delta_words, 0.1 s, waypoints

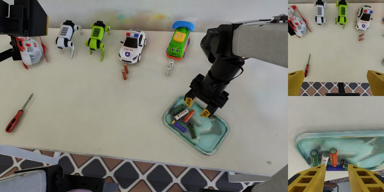R 141 499 206, -23 94 -25, 75 1 -66, 33. L -252 232 264, 6 89 45, 100 -2 -8, 94. Camera 545, -3 89 45, 100 4 0

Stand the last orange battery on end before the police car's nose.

R left 1 down 11 near 3 cw 1 L right 0 tipaway 0 open 1
